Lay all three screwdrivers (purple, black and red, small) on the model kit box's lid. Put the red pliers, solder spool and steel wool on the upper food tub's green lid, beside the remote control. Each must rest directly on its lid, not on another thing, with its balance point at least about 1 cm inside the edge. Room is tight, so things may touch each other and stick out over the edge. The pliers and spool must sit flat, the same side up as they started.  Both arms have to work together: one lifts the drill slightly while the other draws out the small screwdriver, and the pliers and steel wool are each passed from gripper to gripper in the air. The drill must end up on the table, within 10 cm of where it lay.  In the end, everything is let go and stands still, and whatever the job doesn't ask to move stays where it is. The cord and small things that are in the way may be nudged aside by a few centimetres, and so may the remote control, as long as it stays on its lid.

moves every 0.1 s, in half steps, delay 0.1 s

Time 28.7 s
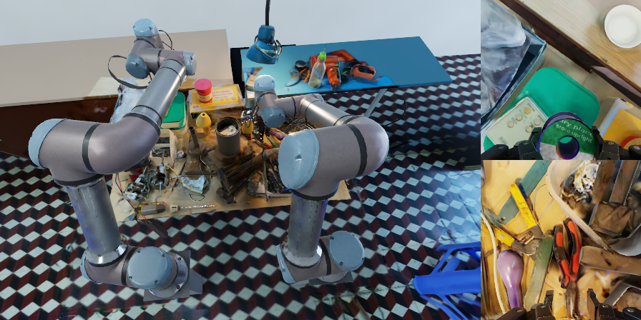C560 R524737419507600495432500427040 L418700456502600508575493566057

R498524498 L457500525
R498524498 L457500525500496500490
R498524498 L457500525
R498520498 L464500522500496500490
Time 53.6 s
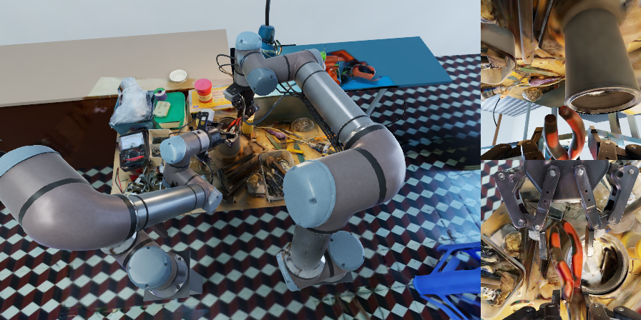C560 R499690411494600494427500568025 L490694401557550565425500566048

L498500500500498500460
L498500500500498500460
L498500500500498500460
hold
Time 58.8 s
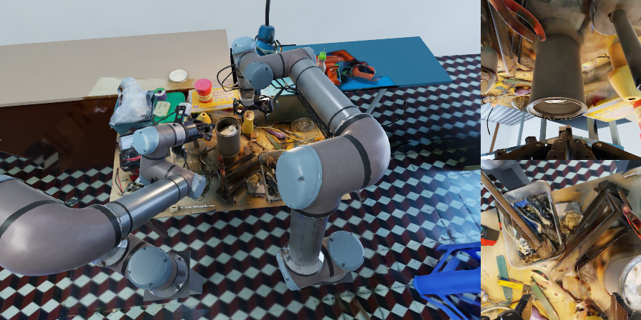C560 R512698411515597481402517510087 L470692403555555562425500566000

R498496500
hold
hold
hold
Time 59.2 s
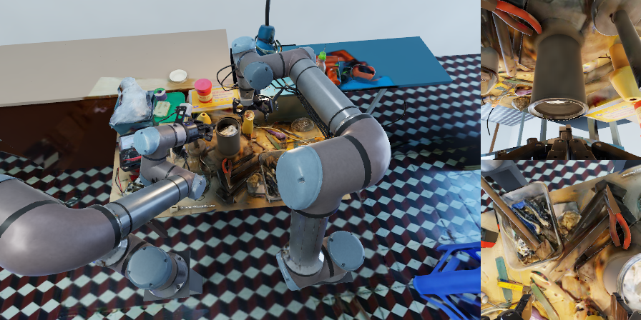C560 R511698411515597481402517512087 L470692402555556562425500566000

R493500493500498502460 L499496492513508508540
R489502484500496502460 L498494486523516518540
R482506475501494504460 L498490479536522529540
R480508466501492504490 L496490477541526534540
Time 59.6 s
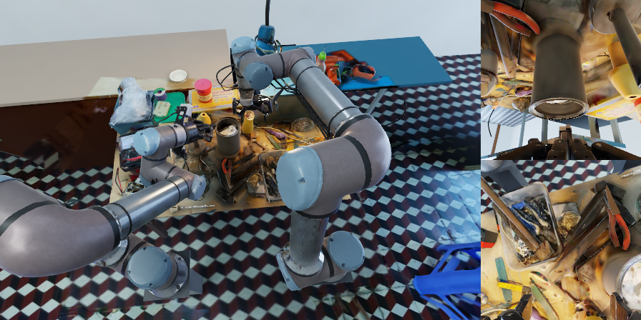C560 R511697410515597481402517511080 L470691402555555563427495568006

R478508464501492504473 L496490475546528539540
R478510462501492504488 L497488473546530539537
R478510462499492504500 L497488473548530539524
R478510462499492504500 L497488473548532541524
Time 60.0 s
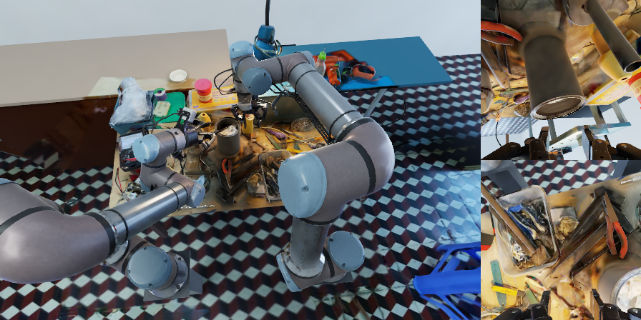C560 R508698406514597482402515508046 L470690399554551566438472573043

R476510461499492504500 L497488473548532541517
R476510461501492504500 L497488473548532541505
R476510461501492504500 L497488473548530541500
R476510461501492504500 L497488473548530539500
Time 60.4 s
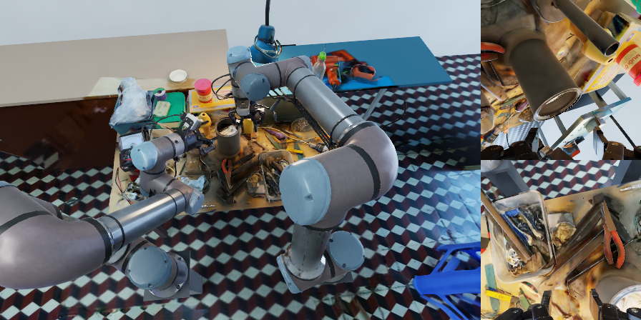C560 R505699401513598483401514505046 L470689396555547569454448572064

R478510462501492504500 L497488473548530539500
R478510462499492504500 L497488471548530539500
R478512462499492504500 L497488471550530541500
R476512461499490504500 L497488471550530541500
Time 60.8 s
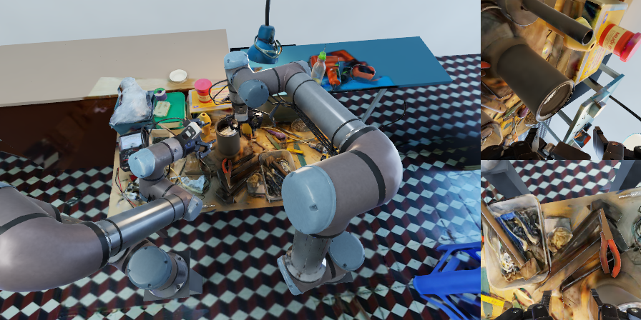C560 R503700396512598483401512502046 L470687392557542571473429565064

R476514463501490504500 L497488471550532541500
R476516463501490504500 L497490473548532541500
R476518463501492504500 L497490471548532541500
R476518465501492504500 L497490473548530541500
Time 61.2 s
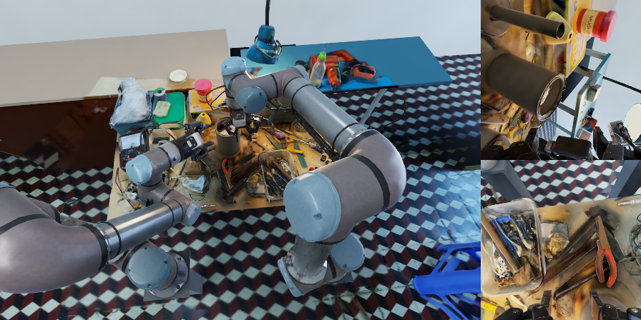C560 R500702392511598484401511498046 L469686389559538571494414550064

R478520466499492504500 L497490473548530541500
R478520466499492504500 L497488473548530539500
R477522468499492504500 L497488471548530539500
R477524468501492504500 L497488471548532539500
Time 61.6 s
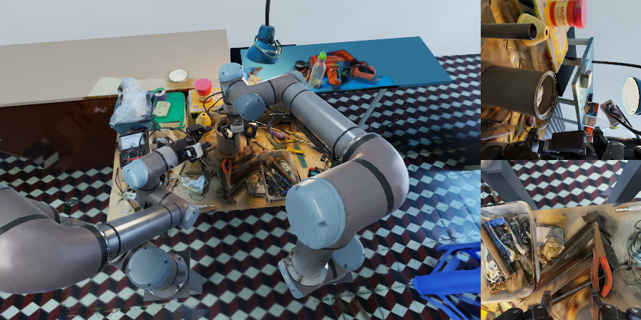C560 R497704388510598484401509495046 L469684386562534571515406532064

R477526470501490504500 L497490471548532541500
R477526470501490504500 L497492471548530541500
R477528472501490504500 L497492471548530541500
R477528472499492504500 L497490471548530541500
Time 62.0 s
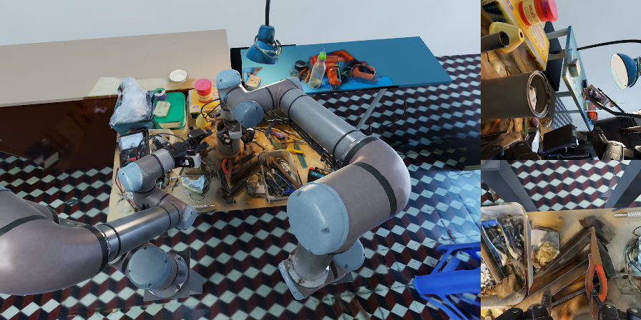C560 R495707384509599485401507492046 L469683382566531569533406510064

R476530473499492504500 L497488471550530541500
R476532473499492504500 L497488471550532541500
R478532474499492504500 L497488471550532539500
R478534476501492504500 L497490471548532539500
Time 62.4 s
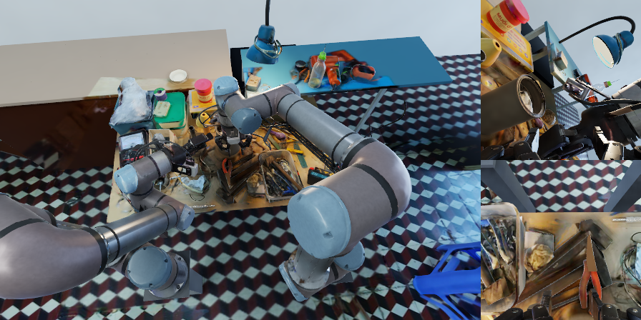C560 R492710381507599485401506488046 L469681379570529566549414486064

R478536476501492504500 L497490471548530539500
R479536478501492504500 L497490473548530539500
R483528483499494504500 L498492479537522531500
R485526483499494504500 L498492479536522529500
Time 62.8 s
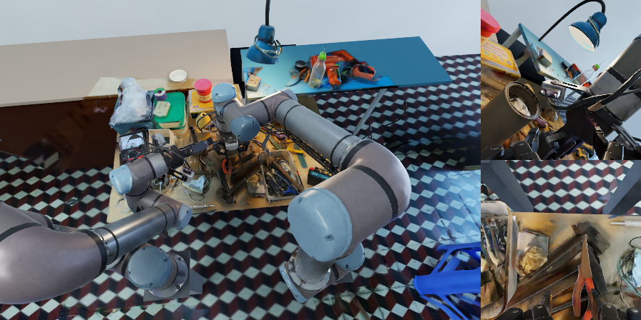C560 R489714378506599486401504485046 L468680376573527562558428463064

R484526485499494504500 L497492481532520528500
R486524485500494502500 L497492481530520526500
R486524485500494502500 L497492483530520526500
R488524488 L497492483528518523500
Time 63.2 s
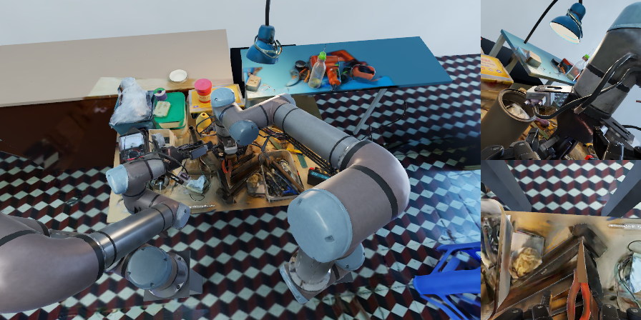C560 R488716376505599486401503483046 L468679374575528560562439451064

R488522488500494502500 L499494484526518523500
R490520490 L498494486525516521500
R490520490 L498494487523514518500
R492518490 L498494487522512516500
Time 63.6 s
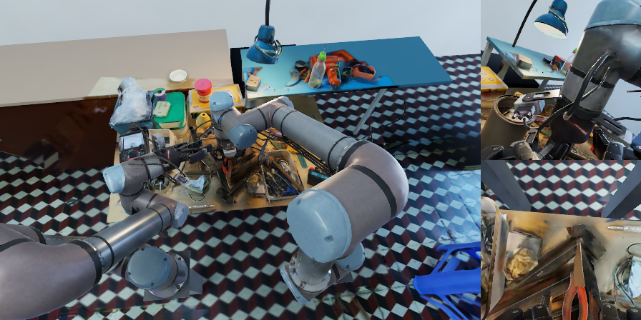C560 R486719375505599486402502481046 L468678371577529557563453438064

R492518490500496502500 L498494489520512516500
R492516490 L498496489518512515500
R493514493 L499496492516510513500
R493514493 L499496492514510513500
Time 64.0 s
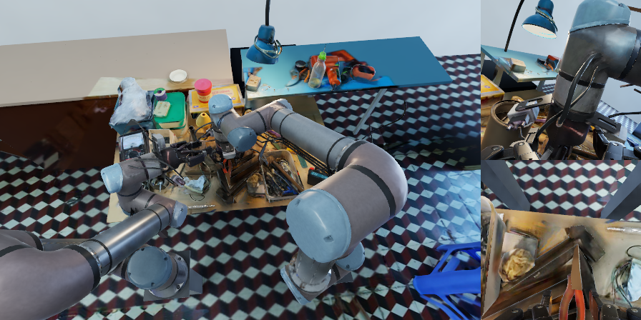C560 R485721373504599487402501480046 L468678370578529555563462432064

R495510495 L499496494511506508500
R495510495 L499496494511506508500
R495510495500498502500 L499496496511506508500
R495510495 L499498496511506508500
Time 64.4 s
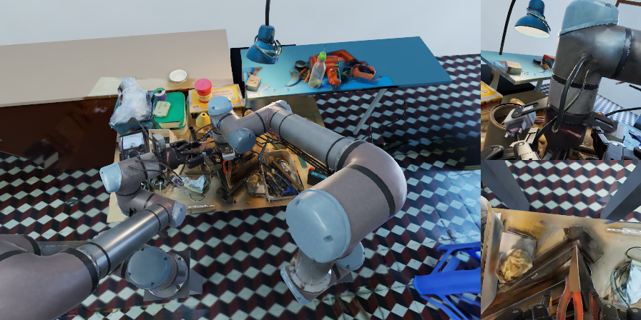C560 R484722373504599487402501479046 L468678369578530554562468428064

R497510495 L499498496509506508500
R497510495 L499498496509506508500
R497510495 L499498496509506508500
R497510495 L499496496509506508500
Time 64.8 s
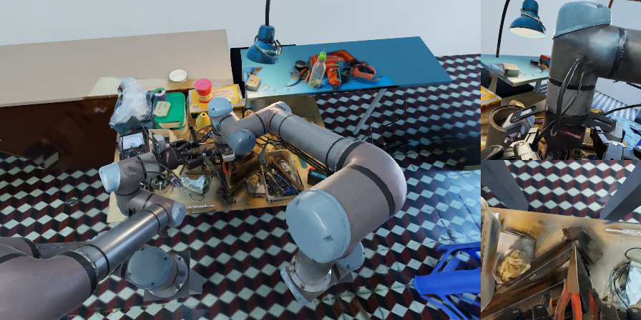C560 R484723372503599487402500479046 L468677368579531553561473425064

R495510495500498500500 L499496496509506508500
R495510495 L499496496509506508500
R495508495 L499498494509506508500
R497508495500498502500 L499498496509504506500
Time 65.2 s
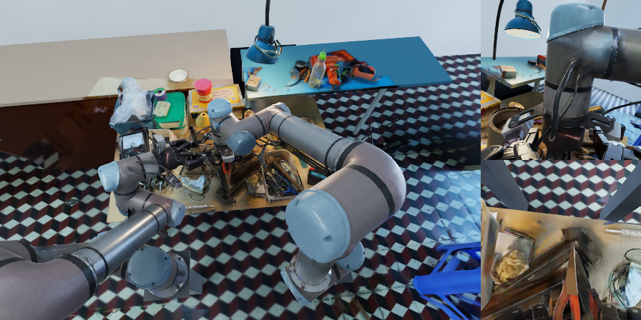C560 R483723372503599487402500478046 L468677368579531553560477423064

R496508497 L499498496509504506500
R498508498 L499498496507504505500
R498506498 L499498496506504503500
R498504498
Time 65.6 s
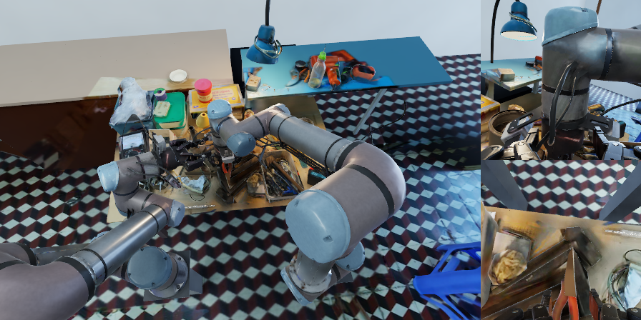C560 R483724371503599487403500477046 L468677367579531552559482421064

R500504500
hold
hold
hold
